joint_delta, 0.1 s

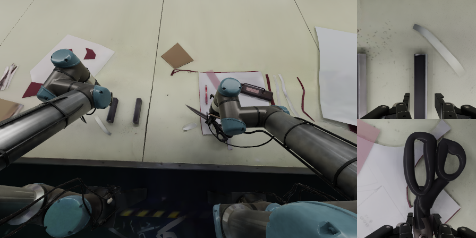R joints 94 -83 126 -134 -90 -46, 428 -185 54, 0 1 -100, -77 64 0, 33. L joints 79 -83 117 -124 -90 -10, 493 391 100, 0 0 -100, 0 100 0, 42. Camera 114 -17 782, 40 2 -92, 3 -100 0

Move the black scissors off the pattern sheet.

R550609340552500606467
